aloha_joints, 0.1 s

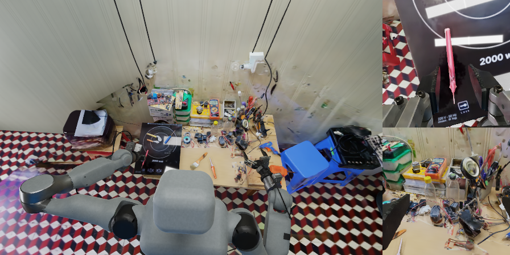R joints -100 63 73 132 41 -31 -26, 421 -334 325, 93 26 -27, 26 -97 -4, 100. L joints 107 11 -47 -123 -109 28 -29, 414 325 144, 42 -7 -91, -19 -98 -2, 32. Camera -89 -25 1337, 53 4 -85, 7 -100 0
[1.860, 0.188, -0.816, -2.143, -1.908, 0.481, -0.510, 0.32, -1.741, 1.101, 1.267, 2.303, 0.722, -0.548, -0.460, 1.00]

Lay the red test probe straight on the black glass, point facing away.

[1.922, 0.290, -0.832, -2.105, -1.984, 0.442, -0.506, 0.31, -1.741, 1.101, 1.267, 2.303, 0.722, -0.548, -0.460, 1.00]
